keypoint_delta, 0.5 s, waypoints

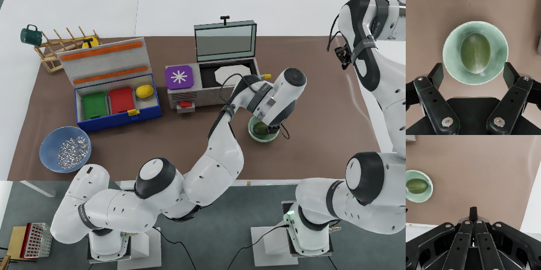R 489 788 658, 1 100 0, 99 -1 11, 0. L 254 1018 568, -4 99 12, -13 -13 98, 80. Camera 1163, 0 90 44, 100 0 0

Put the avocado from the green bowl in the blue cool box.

R500500500 L510521507504501496505500506
